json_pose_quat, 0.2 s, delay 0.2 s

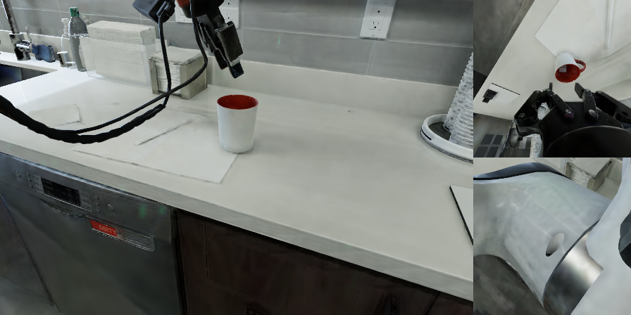R 668 -215 195, 31 -26 -91, 64 77 0, 60. Camera 139 -476 352, 78 35 -52, 43 -90 2
{"arm": {"position": [0.668, -0.215, 0.195], "rotation": [0.196, 0.332, 0.920, -0.072], "gripper": 0.060}}

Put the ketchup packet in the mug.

{"arm": {"position": [0.671, -0.216, 0.194], "rotation": [0.197, 0.333, 0.919, -0.072]}}
